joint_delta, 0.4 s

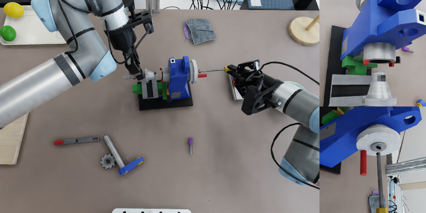R joints 35 -81 92 -11 78 319, 560 -266 174, 73 50 -46, 51 5 86, 16. L joints -48 -147 -66 -95 -151 26, 540 41 177, -41 -31 -86, -89 -9 45, 22. Camera 211 -16 774, 34 -2 -94, 0 -100 1

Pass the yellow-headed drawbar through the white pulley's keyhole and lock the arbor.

R500500500500500500484 L513453553476509481478
